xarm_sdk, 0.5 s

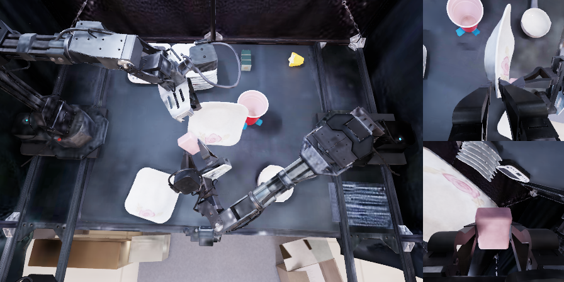R -100 42 186, 92 37 -10, -37 79 -48, 35. L -29 27 287, 6 -46 -89, -94 -33 11, 7. Camera -314 -22 805, 35 2 -94, 3 -100 -1
right.set_servo_cartesian([-100.0, 41.8, 186.0, -102.0, 60.6, -78.4])
right.set_gripper_position(491)
left.set_servo_cartesian([-29.4, 27.3, 287.0, 173.2, -26.8, -67.5])
left.set_gripper_position(102)

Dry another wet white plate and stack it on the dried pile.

right.set_servo_cartesian([-85.2, 27.0, 184.6, -101.1, 59.8, -77.5])
right.set_gripper_position(0)
left.set_servo_cartesian([-29.1, 27.4, 287.1, 173.2, -26.9, -67.2])
left.set_gripper_position(0)
